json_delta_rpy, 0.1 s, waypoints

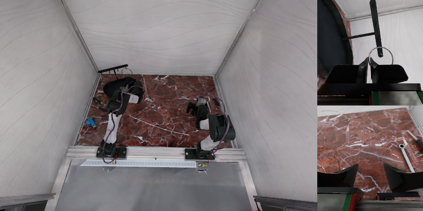R 363 -302 41, 93 0 -36, -2 -100 -4, 89. L 561 251 142, 58 81 3, 10 -11 99, 4. Camera -191 -5 960, 52 -1 -85, 2 -100 2

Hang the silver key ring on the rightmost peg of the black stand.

{"right": {"position": {"x": 0.1, "y": 0.0, "z": 0.2}}, "left": {"position": {"x": 32.3, "y": 8.4, "z": -7.5}, "rotation": {"roll": 0.2, "pitch": 0.4, "yaw": -0.7}, "grip": 0.00}}
